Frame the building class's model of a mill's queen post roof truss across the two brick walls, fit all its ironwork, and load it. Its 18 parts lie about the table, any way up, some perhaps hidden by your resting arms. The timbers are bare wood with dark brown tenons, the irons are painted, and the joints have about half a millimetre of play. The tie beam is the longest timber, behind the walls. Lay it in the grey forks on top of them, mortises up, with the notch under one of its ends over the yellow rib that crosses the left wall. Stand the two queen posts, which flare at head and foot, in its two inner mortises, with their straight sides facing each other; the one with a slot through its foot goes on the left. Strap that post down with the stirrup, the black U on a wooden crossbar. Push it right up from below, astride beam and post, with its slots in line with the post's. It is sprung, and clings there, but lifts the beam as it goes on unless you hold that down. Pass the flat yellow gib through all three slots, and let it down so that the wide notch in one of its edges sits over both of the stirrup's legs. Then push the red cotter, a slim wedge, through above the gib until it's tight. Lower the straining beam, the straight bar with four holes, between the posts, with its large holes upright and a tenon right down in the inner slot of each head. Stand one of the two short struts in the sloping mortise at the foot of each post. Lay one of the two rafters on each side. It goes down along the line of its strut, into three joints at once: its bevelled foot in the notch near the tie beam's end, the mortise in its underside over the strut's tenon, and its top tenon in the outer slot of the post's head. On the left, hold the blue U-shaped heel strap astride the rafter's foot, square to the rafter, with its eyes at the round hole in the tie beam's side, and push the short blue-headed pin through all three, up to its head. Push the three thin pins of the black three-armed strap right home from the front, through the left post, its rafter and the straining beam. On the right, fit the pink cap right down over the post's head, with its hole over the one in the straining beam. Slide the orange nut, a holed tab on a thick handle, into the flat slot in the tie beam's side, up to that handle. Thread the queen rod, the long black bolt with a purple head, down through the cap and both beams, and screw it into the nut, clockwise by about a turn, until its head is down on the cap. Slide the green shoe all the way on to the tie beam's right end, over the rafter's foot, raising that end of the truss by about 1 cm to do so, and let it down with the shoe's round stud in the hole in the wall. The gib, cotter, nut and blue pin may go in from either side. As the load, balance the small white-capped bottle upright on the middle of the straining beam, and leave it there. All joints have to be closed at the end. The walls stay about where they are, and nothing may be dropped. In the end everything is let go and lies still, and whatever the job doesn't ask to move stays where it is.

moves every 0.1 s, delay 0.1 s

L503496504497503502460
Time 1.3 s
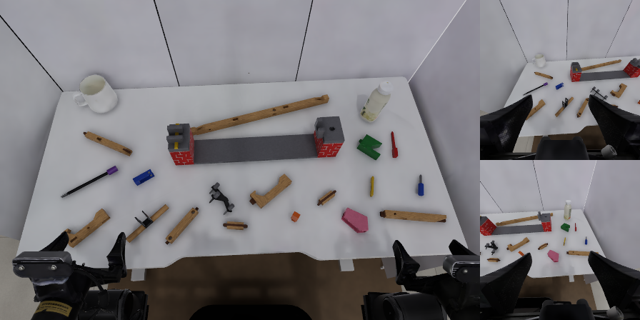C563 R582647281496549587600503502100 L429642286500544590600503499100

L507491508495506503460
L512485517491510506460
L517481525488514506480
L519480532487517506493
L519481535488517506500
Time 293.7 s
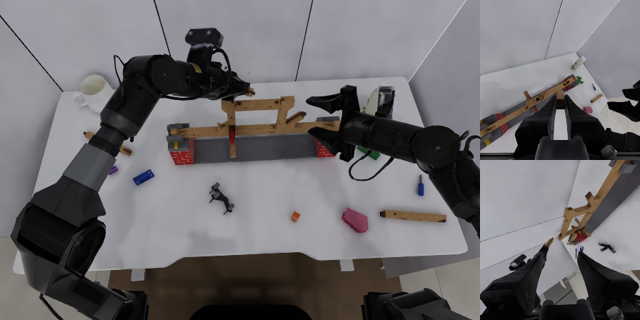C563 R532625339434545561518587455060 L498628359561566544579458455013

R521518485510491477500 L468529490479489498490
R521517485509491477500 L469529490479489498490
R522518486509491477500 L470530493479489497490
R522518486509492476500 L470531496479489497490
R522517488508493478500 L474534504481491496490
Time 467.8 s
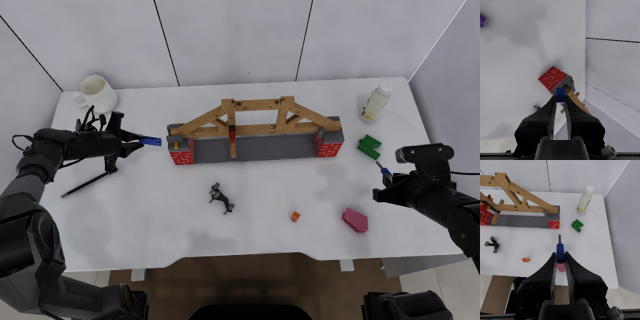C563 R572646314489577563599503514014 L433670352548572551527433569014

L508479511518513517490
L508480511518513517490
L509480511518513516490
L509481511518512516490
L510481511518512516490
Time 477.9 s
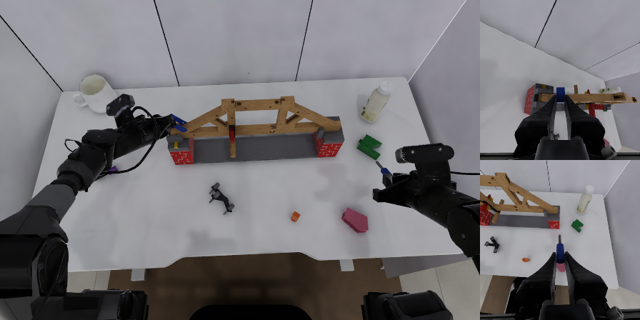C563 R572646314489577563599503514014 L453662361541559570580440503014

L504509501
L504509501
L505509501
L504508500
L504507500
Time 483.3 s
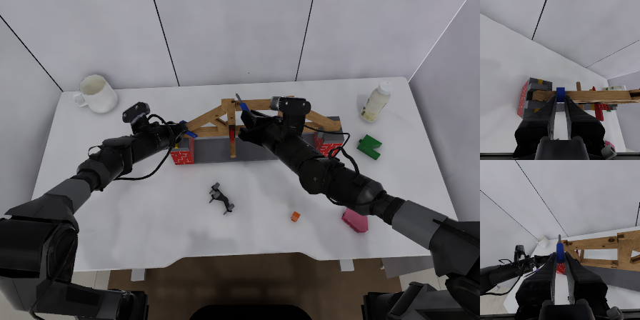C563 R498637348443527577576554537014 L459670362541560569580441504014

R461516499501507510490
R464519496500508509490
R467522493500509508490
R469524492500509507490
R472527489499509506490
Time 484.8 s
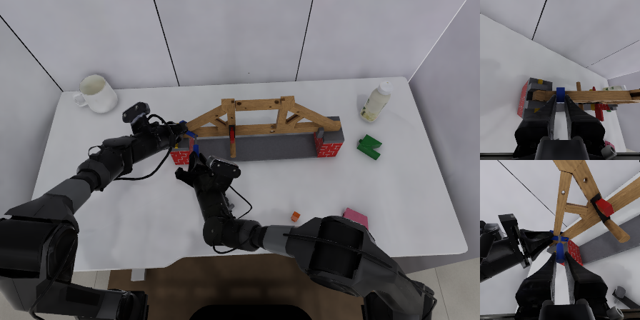C563 R467671341466522592570570509014 L459670362541560569580441504014

R493513494499503502490
R495509498
R496506502
R497504504499501501490
R497504505
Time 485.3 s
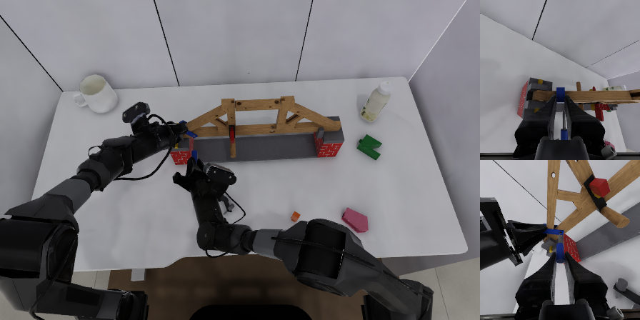C563 R466676340469522592570571506014 L459670362541560569580441504014

R497504506
R498505506
R499504503
R498502501
R498501500
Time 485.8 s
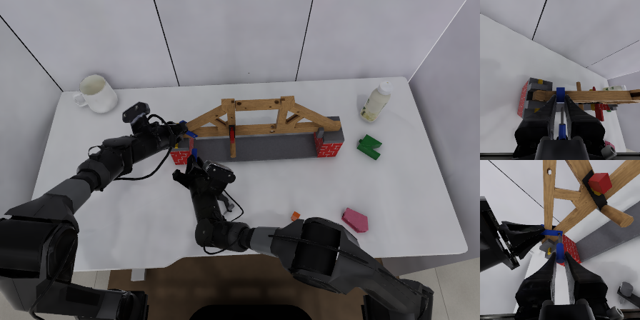C563 R465678342470522593569572505014 L459670362541560569580441504014

R498501499
R498501499
R498501499
hold
hold
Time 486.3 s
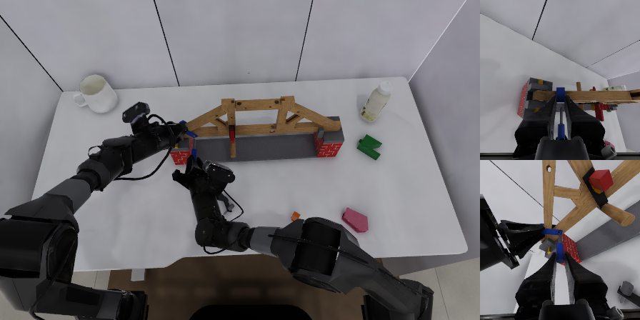C563 R465678342470523593569572505014 L459670362541560569580441504014

hold
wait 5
R500499503
R500499506500499500490
R500499505
R499499503
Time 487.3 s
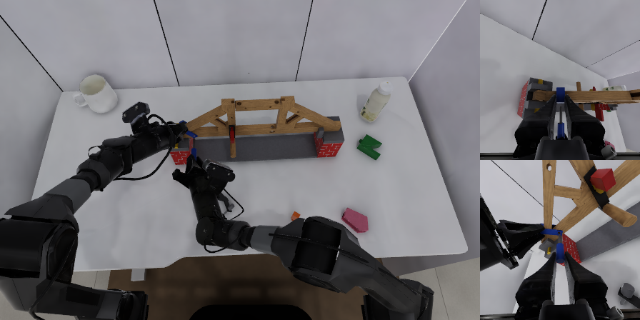C563 R465678343469523592569572505014 L459670362541560569580441504014

hold
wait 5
R499499501
hold
R500500502
R500501504
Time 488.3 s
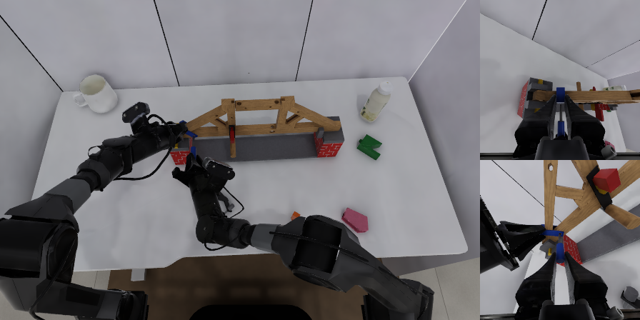C563 R464678344468523592569572506014 L459670362541560569580441504014

R501501505
R501501506
R501501505
R501500505
R500500507
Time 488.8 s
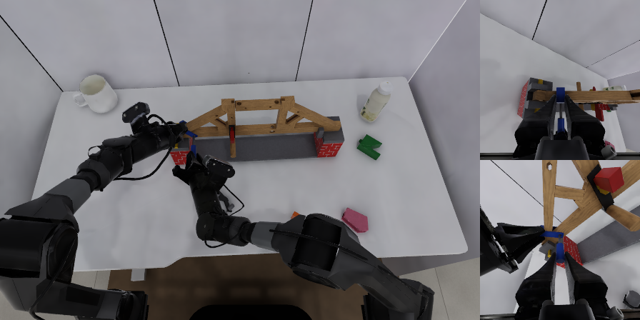C563 R464678345468523592569572505014 L459670362541560569580441504014

R500500509
R500499507
R500499507
R500499508
R500499507
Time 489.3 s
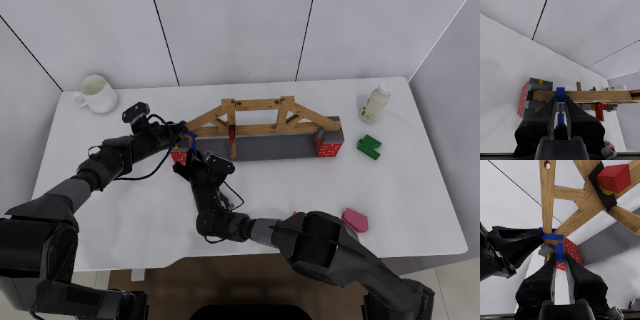C563 R464678348468523592568573505014 L459670362541560569580441504014

R500499504
hold
hold
hold
R500499502 L500499500500500500514
R500499503 L500498501501499500513
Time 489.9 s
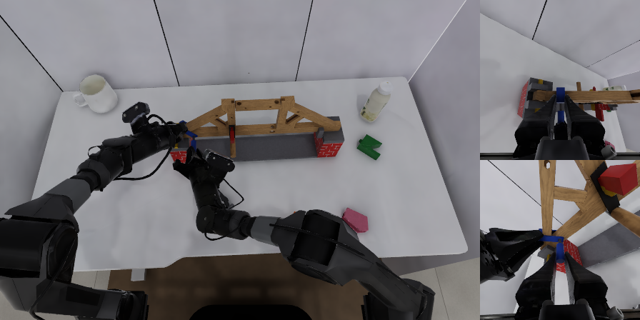C563 R464678349468523592569572505014 L459670362541560569580441504015

R500500504 L500498501501499500510
R500499504 L500495501
R500499503 L499492499
L497490497
L496489496
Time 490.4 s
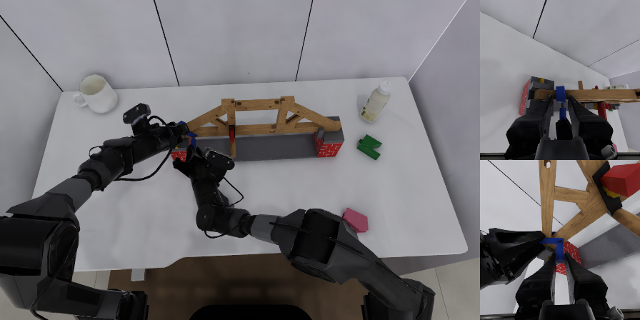C563 R464678350468523592569572505014 L458672361541561568581442504026

L496486495
L496482495503499498500
R500499501 L495481495503499498500
R500500501 L495482495503499498500
R500500501 L497482495502500498500
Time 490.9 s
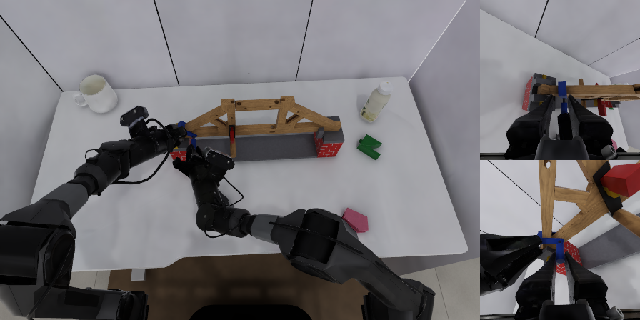C563 R464678350468523592569572505014 L457671359540562568582442504026

L497482495502500498500
R500500501 L497482494502500498500
R500500503 L498484496503500498500
R500499505 L500486498503500498500
R500499506 L500487500503500498500
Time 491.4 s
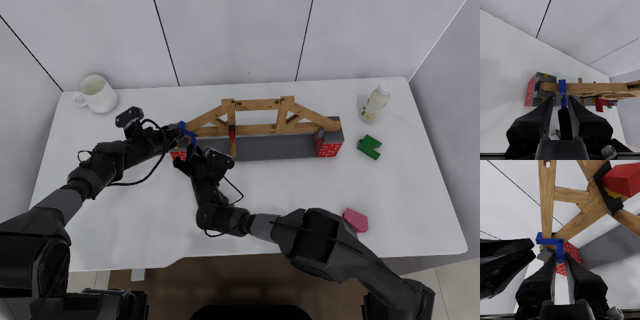C563 R464678351469523592569572505014 L456669357540562568581442505026

R500500507 L501487500503500498500
R501499506 L501487500503500498500
R502498505501501500490 L501487500503500498500
R502498503 L500489501
R502498503 L500493501
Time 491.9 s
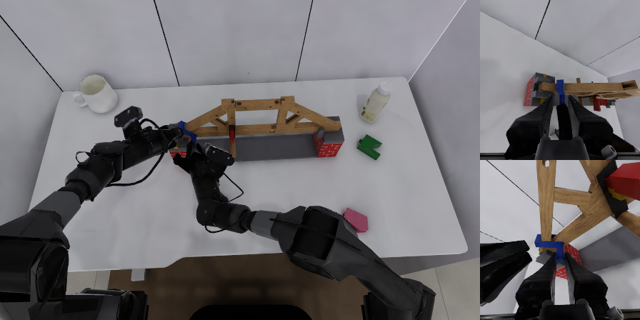C563 R464678353468523592569572505014 L456667356541560568581441503026

R502498502 L500496501
R502498502 L500497501
R502498502 L500498501
R502498502 L500498501
R502498502
R502498502
R502498502
R502498502
R502498502
R502498502
R502498502
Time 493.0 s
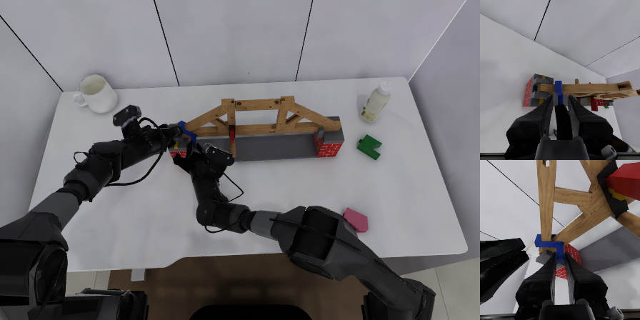C563 R464678353468523592569572506014 L456666356541559569581441503026

R502498502
R502499502
R502499502
R501499501
R501499501
R501499501
R501499501
R501499501
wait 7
R501499501500500500514 L499489498501502501533
R501499501500500500513 L499477496503504501533
R501500500500500500510 L498469487503507504519
R494505493498497500500 L497467478502510508500
R489507488498495499500 L497475478500509508500
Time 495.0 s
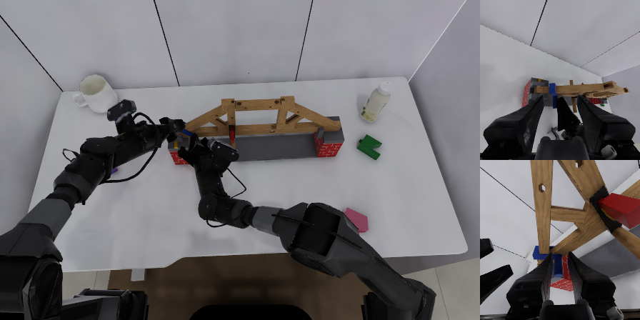C563 R468676357473520594569572504026 L456657354544557569581442497059

R489507488498495499500 L495482472499508511500
R492507490498496500500 L493487466498508515500
R496506494498498500500 L493491469497506514500
R499504498 L490496467497505516500
L487498464497504518500
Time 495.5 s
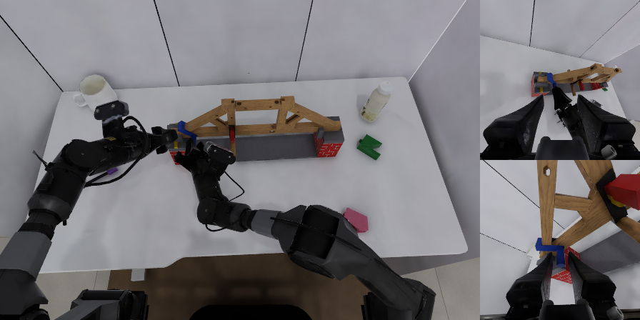C563 R465677354469522593569572506026 L454649343543564564588453488059

L488500469498503515500
L486504467497502516500
L483507464497502519500
L485507470498502516500
R499502499 L482507472499501516500
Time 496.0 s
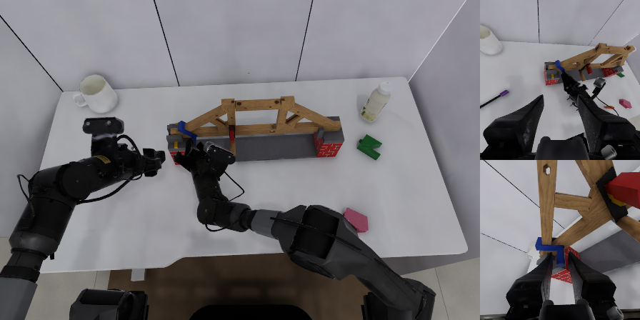C563 R465677354469522593569572506026 L448647329528574561596476484059

R498504497498500499500 L481506473500501516500
R498503497 L482506476500501515500
R498503498 L484506480500501514500
R501499492 L491505489500501509500
R504496486 L495505495500500505500
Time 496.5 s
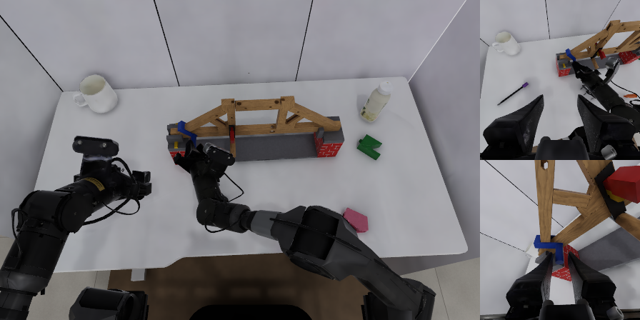C563 R464678353469524592569572505026 L441647319514577562598495483059

R506495481 L498504499
R508493480 L500504500
R513492474498500500500 L500504500
R518493467495499498500 L500504500
R518494468494499497500 L500503501
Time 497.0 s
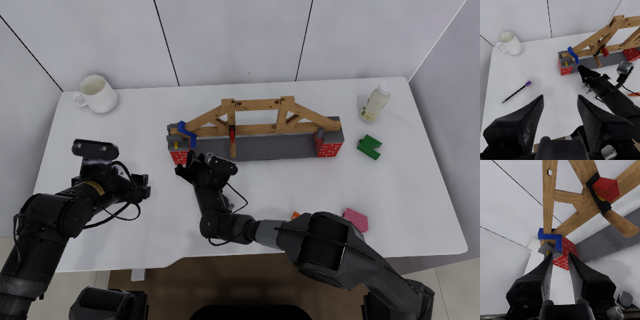C563 R467677344467526591571570505026 L440648318512578562599498483059

R517498473490496495516
R517502477486493492516
R515509484484489491508
R513514490483487492500
R513518497483485493500
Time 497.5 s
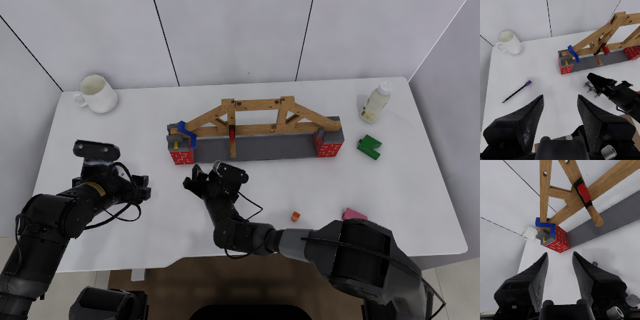C563 R472676332462543581576565501042 L440648318512578562599498483059

R513519500483484494500
R513519500484484495500
R514519499484483497500
R516518497484483498500
R518517496484483499500
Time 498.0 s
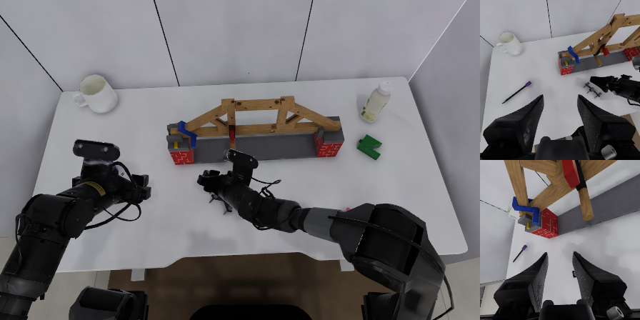C563 R478684332449564558579561502042 L440648318512577562599498483059

R520514494484482499500
R522512491484482500500
R525510487484482501500
R526509484484482502500
R525507482484483503500
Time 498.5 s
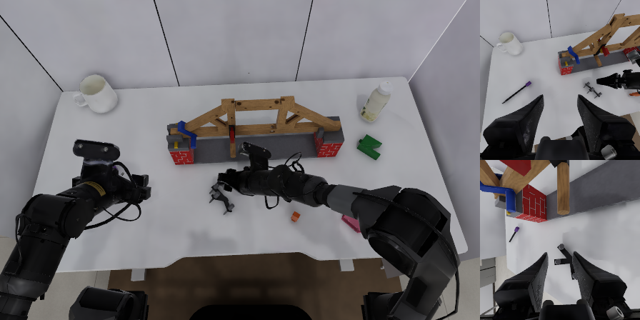C563 R487690329439574529578563505042 L440648318512577562599498483059

R522505481485485503500
R517503484489488503500
R513502485491490503500
R511502486492491503500
R509503487492492503500
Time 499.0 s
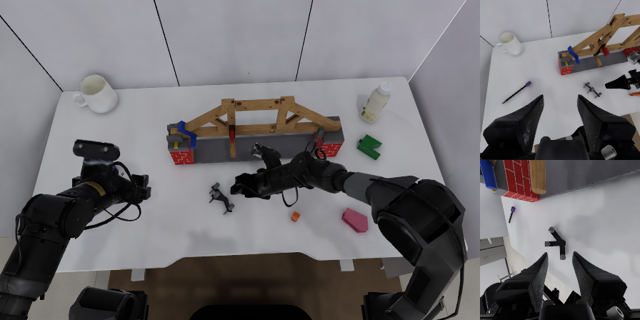C563 R494691323432573505574567507042 L440648318512577562599498483059

R507503490494494502500
R504506492495496502500
R501509493496497501500
R499511493496497501500
R497510494496498501500
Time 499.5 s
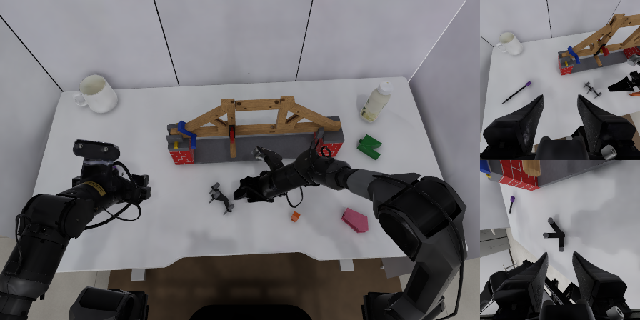C563 R496692319430572496571570508042 L440648318512577562599498483059

R497507496496499502500
R497504497497499501500
R498502498
R498501499
hold
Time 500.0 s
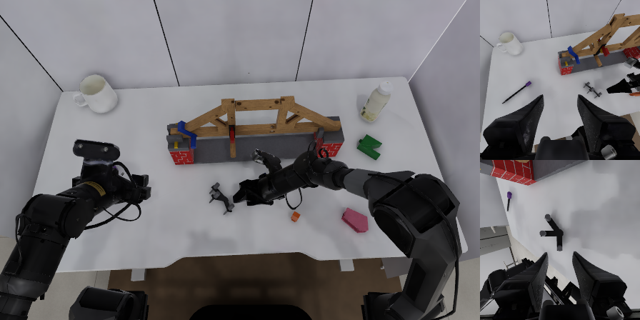C563 R495694318430571493571570508042 L440648318512577562599498483059

hold
hold
hold
hold
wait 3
R494506500500501501486
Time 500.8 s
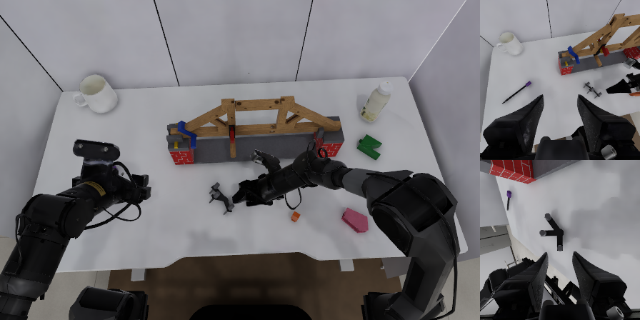C563 R495694318430571492570571507042 L440648318512577562599498483059

R490511499500501501486
R490513500500500500493
R490511500
R491509501
R493507502
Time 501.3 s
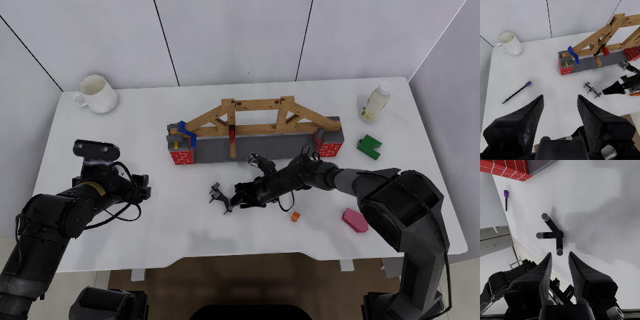C563 R492698317429570491570571505029 L440648318512577562599498483059

R494507502
R495507502
R494507501
R496505501
R496504501
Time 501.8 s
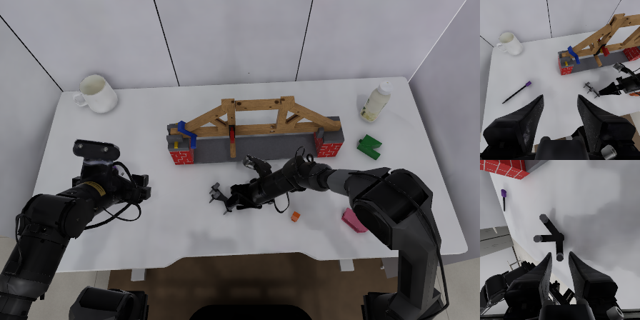C563 R489701317429570491570571504029 L440648318512577562599498483059

R496504501
R497504501
R499503501
R500501502
R500501502
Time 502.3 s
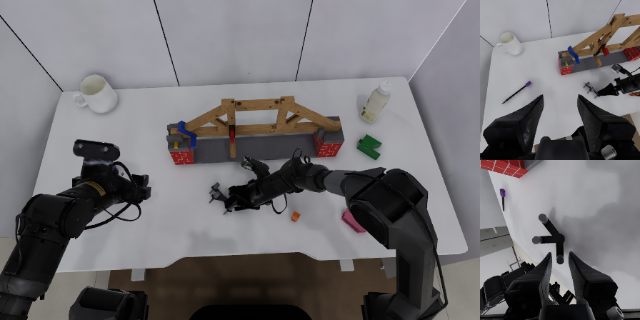C563 R488702317429570491570571504029 L440648318512577562599498483059

R500501502
R500501502
hold
R500501500502500500472
R500500500501500500472
R500500499500500500487
